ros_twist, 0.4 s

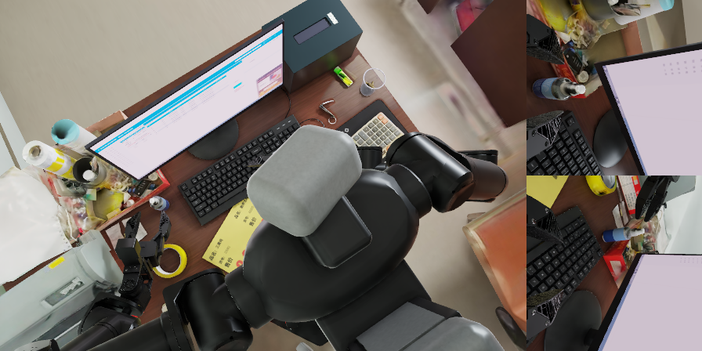R 248 24 118, 55 71 -44, 79 -62 0, 59. L 307 317 133, 72 -41 -55, -50 -87 0, 60. Camera 63 93 1232, 15 -9 -98, -54 -84 0

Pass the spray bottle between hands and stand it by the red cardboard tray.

right_twist: {linear: {x: 0.000, y: 0.000, z: 0.000}, angular: {x: 0.00, y: 0.00, z: 0.00}}
right_gripper: {position: 0.059}
left_twist: {linear: {x: -0.002, y: -0.001, z: 0.005}, angular: {x: -0.01, y: -0.01, z: -0.01}}
left_gripper: {position: 0.060}
